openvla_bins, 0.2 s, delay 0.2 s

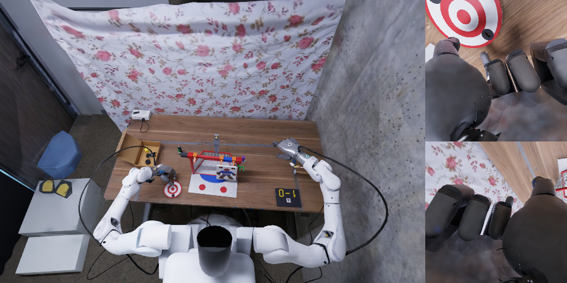R 362 52 1299, -11 17 98, 26 96 -14, 42, tips -43 -135 237, -42 -187 237, -13 -139 139, 5 -144 129, 24 -149 124. L -256 260 1496, 28 80 52, 5 -56 83, 40, tips -59 143 226, -58 191 226, -25 148 130, -6 152 122, 13 163 111. Camera 1426, -1 -57 -82

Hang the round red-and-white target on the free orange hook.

128 128 128 128 128 128 122 128 128 128 128 128 128 128 128 128 128 128 128 128 128 128 128 128 128 128 128 128 116 128 128 128 128 128 128 128 128 128 128 128 128 128 128 128
